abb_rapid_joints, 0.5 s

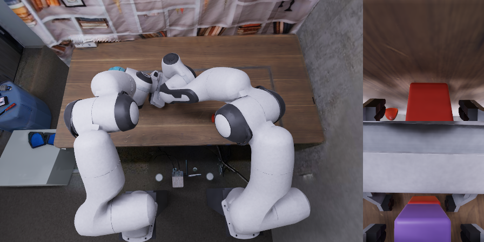R joints 9 45 20 -97 -21 138 2, 595 65 66, 0 0 -100, 99 -11 0, 78. L joints 6 47 -12 -103 -57 125 4, 592 87 28, -11 -78 -62, 99 -13 -1, 78. Camera 68 27 1041, 33 0 -94, -3 -100 -1
T_ROB_R: MoveAbsJ [9.5,45.0,20.3,-96.6,-21.4,138.1,1.9], vmax, fine, tool0;
T_ROB_R: g_MoveTo 78.0;
T_ROB_L: MoveAbsJ [6.3,47.2,-11.6,-102.5,-56.9,125.1,4.5], vmax, fine, tool0;
T_ROB_L: g_MoveTo 77.7;

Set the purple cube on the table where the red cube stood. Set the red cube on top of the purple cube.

T_ROB_R: MoveAbsJ [9.5,45.0,20.3,-96.6,-21.3,138.1,1.9], vmax, fine, tool0;
T_ROB_R: g_MoveTo 77.6;
T_ROB_L: MoveAbsJ [6.6,48.7,-12.4,-101.7,-59.0,126.4,5.3], vmax, fine, tool0;
